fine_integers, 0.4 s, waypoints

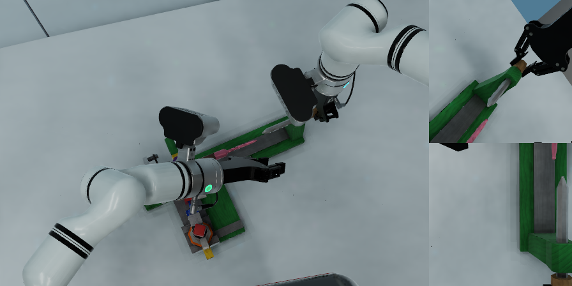R 389 -229 97, -3 -2 -100, 99 14 -3, 19. L 296 -102 150, 5 -77 -64, -56 -55 62, 32. Camera 112 49 1063, 26 -7 -96, -26 -97 0
38920,-22891,9653,-20504,-23645,490,1859,29585,-10207,14997,21950,-6452,3673,3229

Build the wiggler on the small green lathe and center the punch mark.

38885,-22618,9656,-20513,-23641,501,0,29577,-10197,14968,21962,-6454,3666,3338
